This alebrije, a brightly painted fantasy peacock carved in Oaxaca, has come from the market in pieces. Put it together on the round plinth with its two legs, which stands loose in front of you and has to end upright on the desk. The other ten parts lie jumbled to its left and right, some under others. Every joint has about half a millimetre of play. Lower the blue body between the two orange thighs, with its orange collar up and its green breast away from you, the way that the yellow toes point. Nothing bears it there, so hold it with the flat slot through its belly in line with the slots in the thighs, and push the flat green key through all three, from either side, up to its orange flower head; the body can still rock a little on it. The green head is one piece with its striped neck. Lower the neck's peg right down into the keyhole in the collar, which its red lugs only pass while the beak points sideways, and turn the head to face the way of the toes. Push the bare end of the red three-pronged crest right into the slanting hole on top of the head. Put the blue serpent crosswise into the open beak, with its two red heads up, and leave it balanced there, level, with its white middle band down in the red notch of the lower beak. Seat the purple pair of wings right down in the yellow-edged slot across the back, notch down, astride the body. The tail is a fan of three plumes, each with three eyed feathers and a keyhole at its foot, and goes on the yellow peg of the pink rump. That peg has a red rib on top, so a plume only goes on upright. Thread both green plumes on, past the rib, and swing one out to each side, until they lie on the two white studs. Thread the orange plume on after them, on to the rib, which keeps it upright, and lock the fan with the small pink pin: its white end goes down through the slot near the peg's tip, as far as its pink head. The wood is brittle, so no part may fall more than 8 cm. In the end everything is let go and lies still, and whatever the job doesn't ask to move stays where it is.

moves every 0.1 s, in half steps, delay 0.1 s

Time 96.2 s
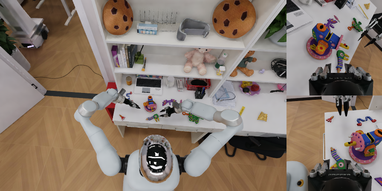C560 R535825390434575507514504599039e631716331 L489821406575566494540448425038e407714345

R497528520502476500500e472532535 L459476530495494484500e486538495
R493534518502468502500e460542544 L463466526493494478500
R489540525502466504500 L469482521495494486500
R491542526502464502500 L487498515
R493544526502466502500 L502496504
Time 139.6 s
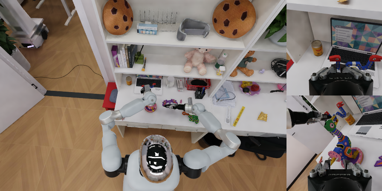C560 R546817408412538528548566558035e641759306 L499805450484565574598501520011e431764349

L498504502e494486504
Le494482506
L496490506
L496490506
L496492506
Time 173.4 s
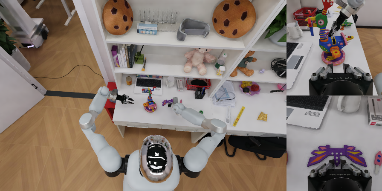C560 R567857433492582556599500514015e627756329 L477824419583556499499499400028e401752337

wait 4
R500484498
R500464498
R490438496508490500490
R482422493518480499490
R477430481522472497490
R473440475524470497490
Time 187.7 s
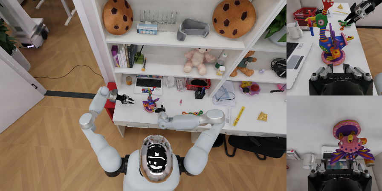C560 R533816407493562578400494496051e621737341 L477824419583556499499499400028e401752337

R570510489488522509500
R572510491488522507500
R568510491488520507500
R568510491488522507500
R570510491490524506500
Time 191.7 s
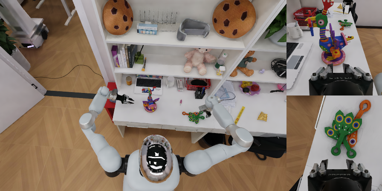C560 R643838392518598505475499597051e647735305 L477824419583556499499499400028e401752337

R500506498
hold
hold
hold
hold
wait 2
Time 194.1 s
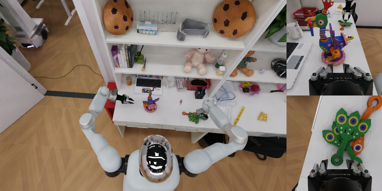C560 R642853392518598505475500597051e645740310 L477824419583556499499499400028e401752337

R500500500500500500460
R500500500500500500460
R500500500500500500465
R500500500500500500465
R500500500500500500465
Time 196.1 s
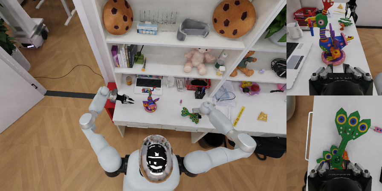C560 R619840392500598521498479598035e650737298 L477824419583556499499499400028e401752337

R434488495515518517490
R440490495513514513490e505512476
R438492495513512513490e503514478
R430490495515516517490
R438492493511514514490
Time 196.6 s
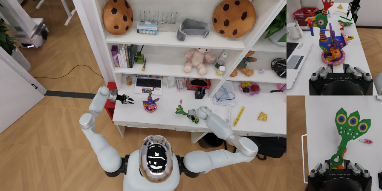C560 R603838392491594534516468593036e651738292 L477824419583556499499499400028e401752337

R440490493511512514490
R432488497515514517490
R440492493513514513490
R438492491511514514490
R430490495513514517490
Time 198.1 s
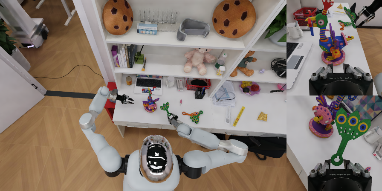C560 R556830391481567572567456559036e646755294 L477824419583556499499499400028e401752337

R432492493513512515490e472544535
R428490495515514517490
R430496491509512516490
R432498493509512516490
R430492503515514517490
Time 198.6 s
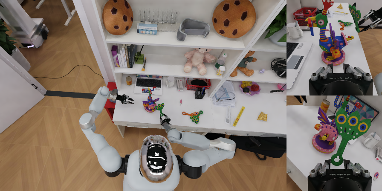C560 R539828390482555582580460544036e637769302 L477824419583556499499499400028e401752337

R434496499513514515490
R446502505509510512490e449546528
R457504512506508510490e457532530
R467502518506506506490
R473500513504506506490
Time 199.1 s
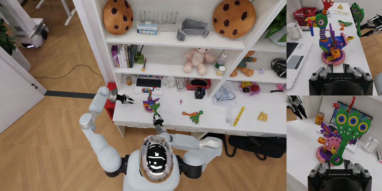C560 R526827392486545588588466532036e625783307 L477824419583556499499499400028e401752337

R482500509502504504490
R488502511
R495502516
R497500518
R497500518
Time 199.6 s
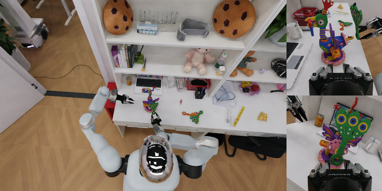C560 R522828394487543589590467529036e621786309 L477824419583556499499499400028e401752337

R495500516
R495500514
R498498510
R500498504
hold
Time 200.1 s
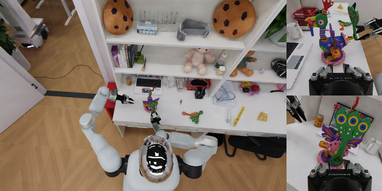C560 R522829397487543589590467529036e620786311 L477824419583556499499499400028e401752337

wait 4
R500498504
R500498506502500502490
R500500508
R502504506
R500504510
R499504512
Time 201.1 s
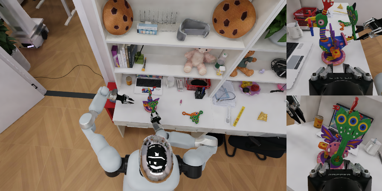C560 R522829398486542590590468529035e620786311 L477824419583556499499499400028e401752337

R497504514
R495504514
R497502512
R497502512e495494516
R497504514e495492518
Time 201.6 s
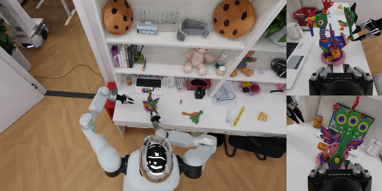C560 R521829401486542590590468529035e619786312 L477824419583556499499499400028e401752337

R497504514
R496504508
R496502502
hold
hold
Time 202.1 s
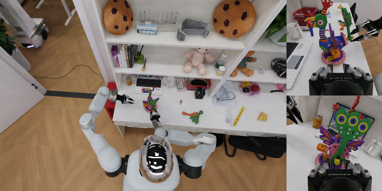C560 R521830404486542590590468529035e618785315 L477824419583556499499499400028e401752337

hold
R498502502
R498502504
R500500506498500498490
R500500508
R497500514
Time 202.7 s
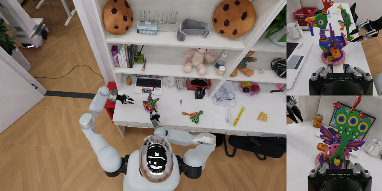C560 R520830404487543589590467529035e617785315 L477824419583556499499499400028e401752337

R497504514
R499502512e499492512
R499502512e501490512
R497502514
R497504512
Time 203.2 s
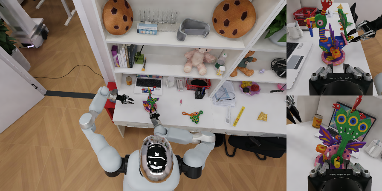C560 R520831408487543589590467529035e617784317 L477824419583556499499499400028e401752337

R498502506496502510490
R500500502495504520490
R502498500495506526490
R502500500493508530490
R502500500493510530490
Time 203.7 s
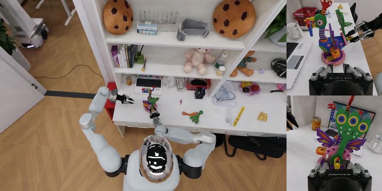C560 R519831409483544588595483527035e617785316 L477824419583556499499499400028e401752337

R502498500493510530490
R502500500493508530490
R502498500493508530490
R502498500493508530490e505516468
R502498500493508530490e502518466
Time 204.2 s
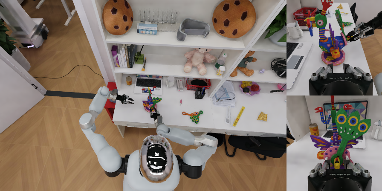C560 R519831409478544587597512519035e619787310 L477824419583556499499499400028e401752337

R502500500493510532490
R502500500493510530490
R502500500493508530490
R502500500493508530490
R502500500493508530490
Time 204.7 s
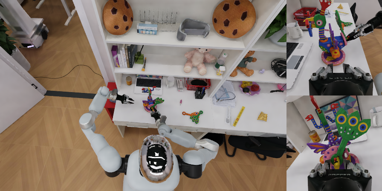C560 R519831409472542586591541509035e620790303 L477824419583556499499499400028e401752337

R502500500493508530490
R502500500497506516490
Re495508488
hold
hold
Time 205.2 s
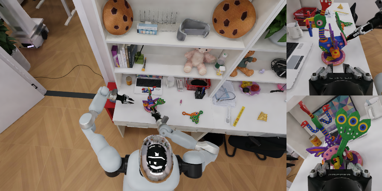C560 R519831409470541586584555504035e620792299 L477824419583556499499499400028e401752337

hold
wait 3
R500500500500500500514
R500500500500500500514
R500500500500500500512
R500502500498500500505
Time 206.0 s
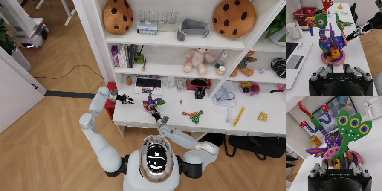C560 R520831409470541586584555504046e620792299 L477824419583556499499499400028e401752337

hold
hold
hold
R505492484
R511484467
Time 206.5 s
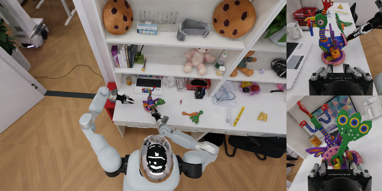C560 R520831408470541586584555503048e620792298 L477824419583556499499499400028e401752337

R518478449
R521476439
R515480445
R532484456498490494500
R552486460495484486500
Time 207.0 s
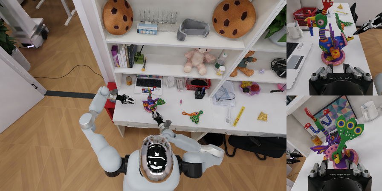C560 R524826396469542585584554504048e628787292 L477824419583556499499499400028e401752337

R555488473497488486500e553444468
R552492490497482486500e549440476
R566504497493476480500
R556498507497486484500
R553496512497484484500
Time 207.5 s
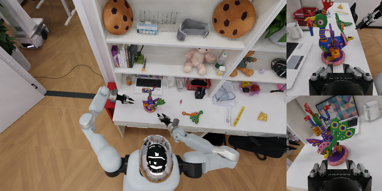C560 R537825392461550577589543517048e641770287 L477824419583556499499499400028e401752337

R560506505491476478500
R559500515497488482500
R553500514497486484500
R560510507493476478500
R559502517497488484500
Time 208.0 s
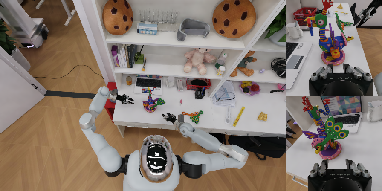C560 R548826393456560566590531532048e647758286 L477824419583556499499499400028e401752337

R555502515497486486500
R562508507493476478500
R559504515497488484500
R553500516497488486500
R564508509491476478500
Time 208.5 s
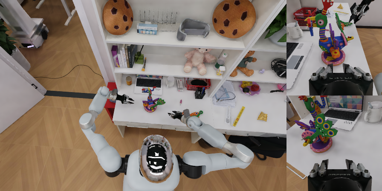C560 R561827395455569557587519545048e650751285 L477824419583556499499499400028e401752337

R555502515495488484500
R555502517497488486500
R562508507493476478500
R555502515495488484500
R549502514495488486500
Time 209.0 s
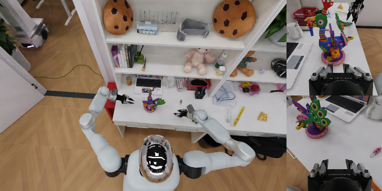C560 R574828397458579545580508560048e650748288 L477824419583556499499499400028e401752337

R560510505493476480500
R547502512495488488500e501478520
R549502512495488486500
R564508507493476478500
R549502514495486486500
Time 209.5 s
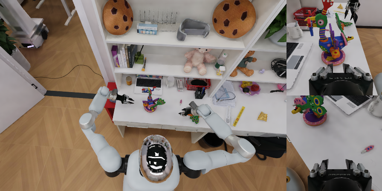C560 R586830398464587533568501573048e650745293 L477824419583556499499499400028e401752337

R545502514495486486500
R560508507493476480500
R545502512495488488500
R547502512495488486500
R560508507493476478500
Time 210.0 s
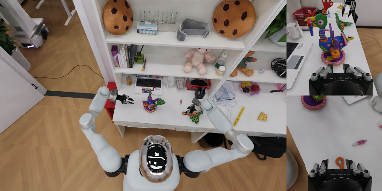C560 R599831401472593524555496583048e648742299 L477824419583556499499499400028e401752337

R543502510495486486500
R545502510495486486500
R562508507493476480500e490482535
R545502510495486488500
R548504508495486486500
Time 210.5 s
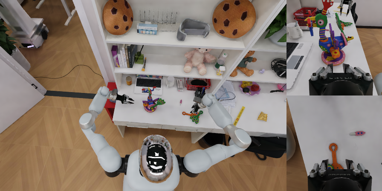C560 R611832403483597515538493592048e646740306 L477824419583556499499499400028e401752337

R564508507493476478500
R542504508495486486500
R542502508495488486500
R562506507491478478500
R542504508493486486500
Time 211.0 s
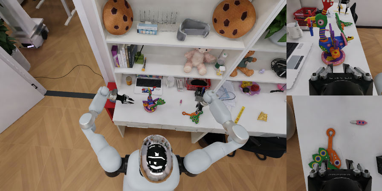C560 R624833404497600508520493598048e644738312 L477824419583556499499499400028e401752337

R542506508495486486500
R558508505493478480500
R542506504495486486500
R534508504496490490500
R538512504495486488500
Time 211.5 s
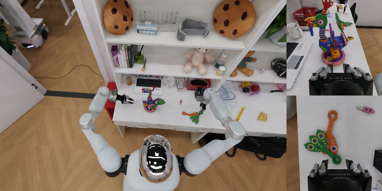C560 R635835406509599504504496600048e641737318 L477824419583556499499499400028e401752337

R534510504496488490500
R528508503498492492500e493486514
R522506501498496494500e494484510
R514508499498496496500
R508512502
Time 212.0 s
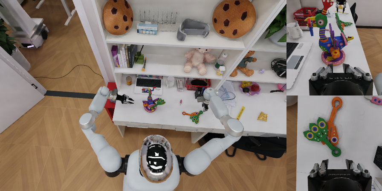C560 R642837407516599502495499600048e639736321 L477824419583556499499499400028e401752337

R508516500
R508516498500500498500
R508516498498498496500
R506514498
R502508498
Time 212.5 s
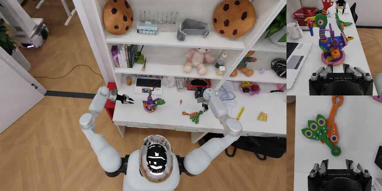C560 R643840408518598502493499600048e638737322 L477824419583556499499499400028e401752337

R504504498
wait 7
R496518498
R492536498
R492544496
R494536498
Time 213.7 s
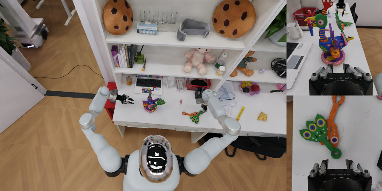C560 R642846407518598502493499600048e637739323 L477824419583556499499499400028e401752337

R496528498
R500522498
R502518498
R502516500
R500514500
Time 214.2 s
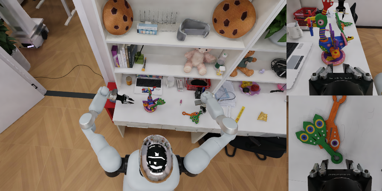C560 R642852407518598502493500600048e636741325 L477824419583556499499499400028e401752337

R502514500
R502514500
R502512498
R500506498
hold
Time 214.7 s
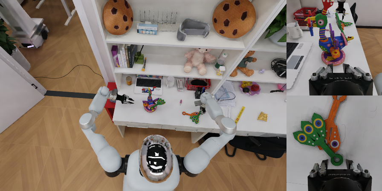C560 R642855407518598502493500600048e635743325 L477824419583556499499499400028e401752337

R500500500500502500460
R500500500500502500460
R500500500500500500462
R500500500500500500465
R500500500500500500465
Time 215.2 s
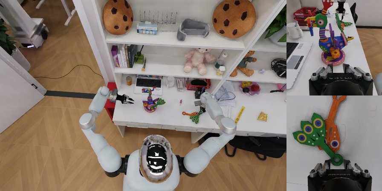C560 R642855407518598501494500600035e635743325 L477824419583556499499499400028e401752337

R500500500500500500465
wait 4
R500482500
R500464500
R478448499504510508490
R456446496507520516490
R440458495509524522490
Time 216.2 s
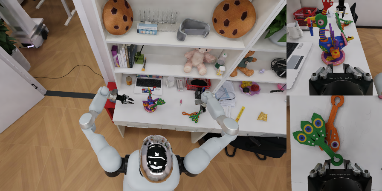C560 R639848406515599502499499600035e637740323 L477824419583556499499499400028e401752337

R434472493509526524490
R462486494505514514490
R460490492505514514490
R442490491507524520490
R433488487507528524490
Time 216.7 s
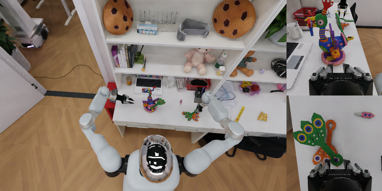C560 R625843405498600506520494598035e641739316 L477824419583556499499499400028e401752337

R431488487507528524490
R433488489507526524490
R431488487507526524490
R433488487507528524490
R431490485507526524490
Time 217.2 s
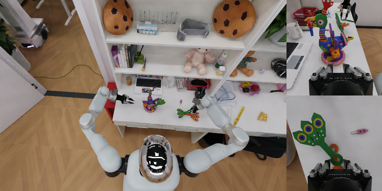C560 R607840403479596516546495588035e645741307 L477824419583556499499499400028e401752337

R431490485507526522490
R431490485507526522490
R431488485507526524490
R433488483507528524490
R433490483507526524490
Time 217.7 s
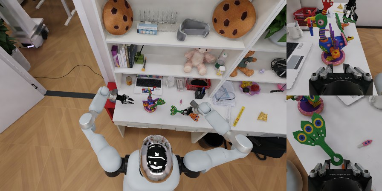C560 R590837401464588531569502573036e648744298 L477824419583556499499499400028e401752337

R429490481507526524490
R431490483507526522490
R429490481507526522490
R429488483507526524490
R427490481507524524490
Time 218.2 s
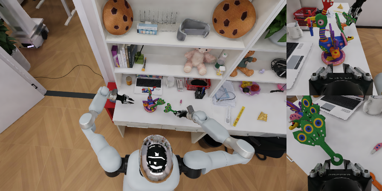C560 R572834398457577548584515553036e650746290 L477824419583556499499499400028e401752337

R429490483507526524490
R427490481505526524490
R423488480507524524490
R421488482507526526490
R421492478505526526490
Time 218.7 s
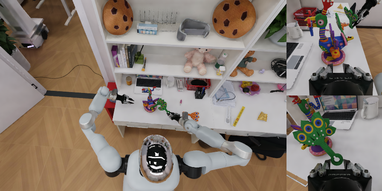C560 R555831396456562565590530531036e649752289 L477824419583556499499499400028e401752337

R421492480505524526490
R421492480505524526490
R423492482505526524490
R419492484505526524490e452592506
R423492488505522524490e446594503
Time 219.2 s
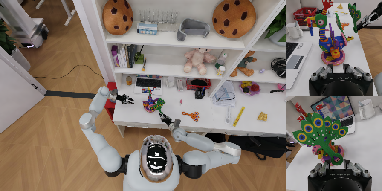C560 R538829392463548579587548511036e642766293 L477824419583556499499499400028e401752337

R452496492503514518490
R466500504503512512490
R471500513504514510490
R464500510502510510490
R472502507502508508490
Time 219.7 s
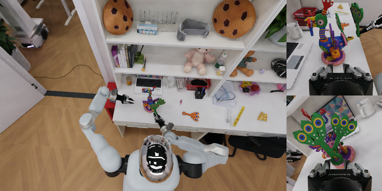C560 R526828392469541586580560501036e631782294 L477824419583556499499499400028e401752337

R484500507502506506490
R490504506
R497504512
R497502516
R499500518
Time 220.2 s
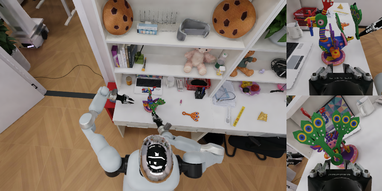C560 R522829394470539587578562499036e627787296 L477824419583556499499499400028e401752337

R497500518
R497500516e490510500
R498498510e492508496
hold
hold
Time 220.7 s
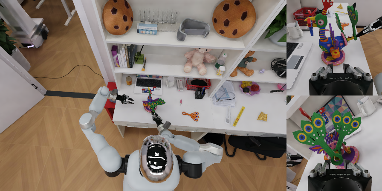C560 R522829397470539587578562499036e625788296 L477824419583556499499499400028e401752337

hold
R498500502
hold
R498502504
R498502508
R498502510
R499500512
